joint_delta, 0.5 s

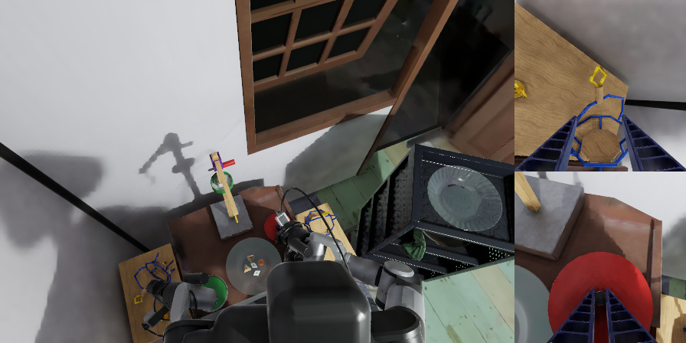R joints -38 -32 64 -84 -9 34 -46, 433 -30 85, 59 41 -70, 58 -81 1, 14. L joints 20 16 -8 -119 -33 88 -64, 181 460 139, 9 73 -67, 54 53 65, 54. Camera 48 59 1342, 46 -1 -89, -4 -100 -1

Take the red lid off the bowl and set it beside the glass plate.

R497558502636518420498486 L500500500500500500500501
